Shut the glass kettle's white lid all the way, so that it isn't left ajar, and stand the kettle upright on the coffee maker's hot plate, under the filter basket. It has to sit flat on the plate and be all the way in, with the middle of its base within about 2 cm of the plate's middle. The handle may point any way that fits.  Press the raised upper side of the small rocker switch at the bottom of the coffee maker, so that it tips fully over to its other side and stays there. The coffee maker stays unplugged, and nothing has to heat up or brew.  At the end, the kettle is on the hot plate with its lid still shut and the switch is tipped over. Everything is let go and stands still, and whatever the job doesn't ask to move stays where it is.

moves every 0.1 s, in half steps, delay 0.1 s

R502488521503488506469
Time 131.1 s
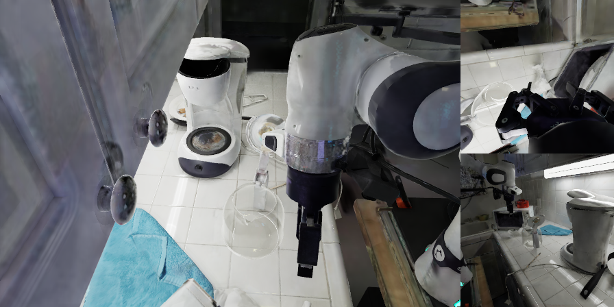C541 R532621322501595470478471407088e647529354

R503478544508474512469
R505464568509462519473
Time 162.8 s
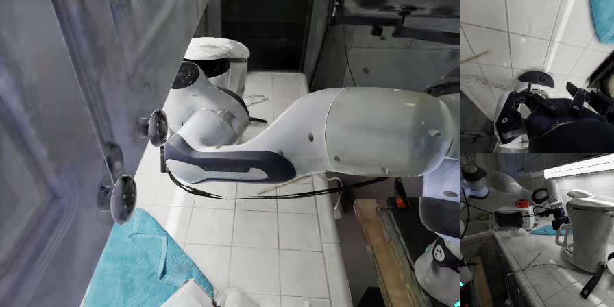C541 R477649412496593536401500490088e576562323

R500500494
R497502497
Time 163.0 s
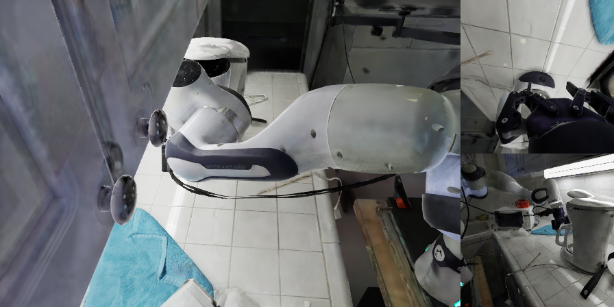C541 R478649412496593535401500490088e576561323

R494502500
R496502504
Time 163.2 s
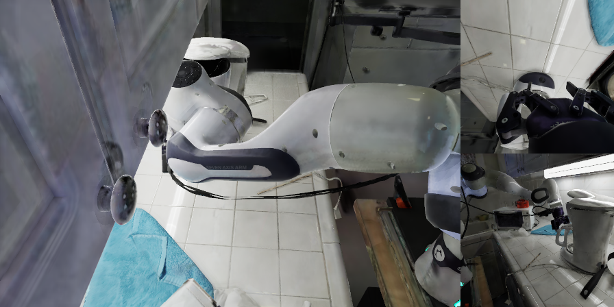C541 R478649411496593535401500489088e577561323

R496500504
R497500503
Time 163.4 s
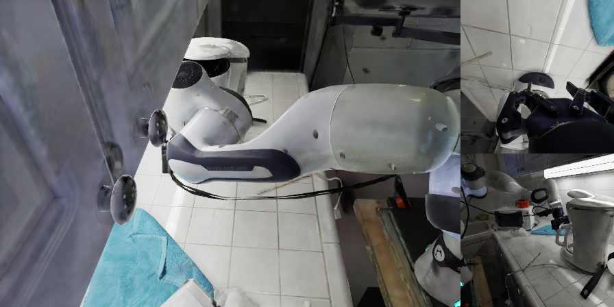C541 R478649411495593536401499489088e577561322

hold
hold
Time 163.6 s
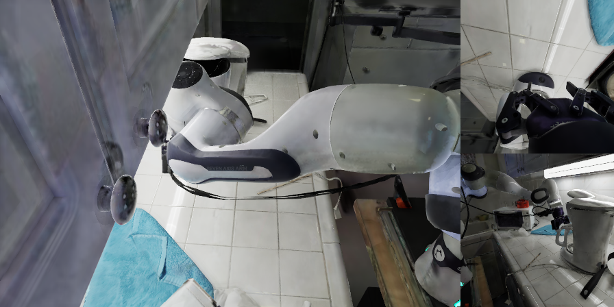C541 R477649411495593536401499489088e577561322

hold
hold
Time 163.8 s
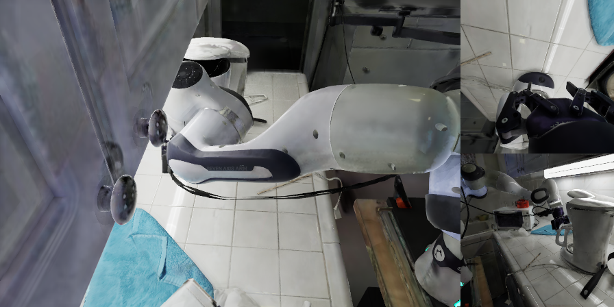C541 R477649411495593536401499489088e577561322

hold
hold
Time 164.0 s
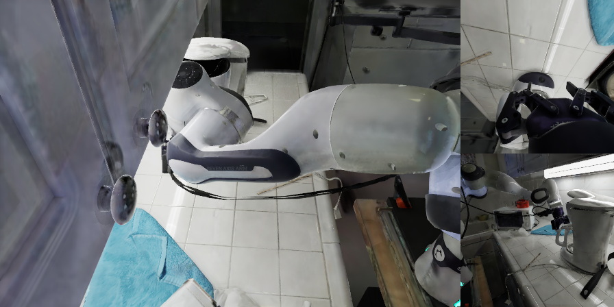C541 R477649411495593536401499489088e577561322

hold
hold
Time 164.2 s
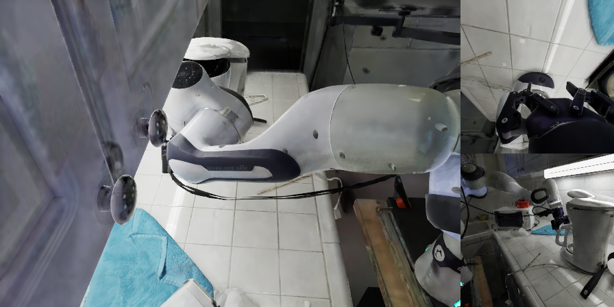C541 R477649411495593536401499489088e577561322

hold
hold
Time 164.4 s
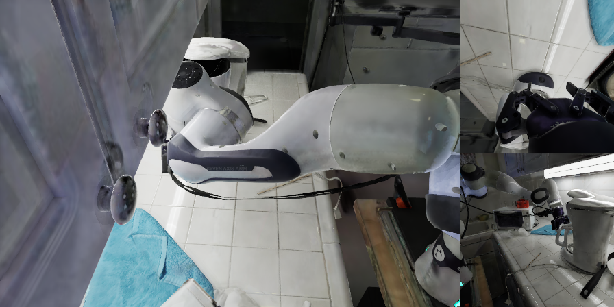C541 R477649411495593536401499489088e577561322

hold
hold
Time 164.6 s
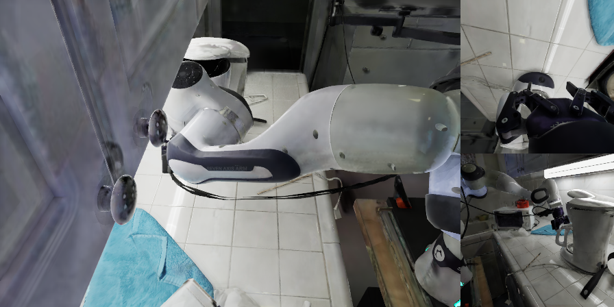C541 R477649411495593536401499489088e577561322

done
